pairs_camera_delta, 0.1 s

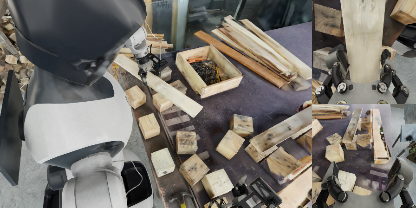R 334 279 555, 81 -26 52, 54 66 -51, 120. L -23 -128 953, 32 76 57, -68 60 -42, 80. Camera 853, 1 -60 -80

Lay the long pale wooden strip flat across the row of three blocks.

L: position x=-4 y=+30 z=-19 rotation rx=-0.4 ry=+4.0 rz=+5.4 grip=-25
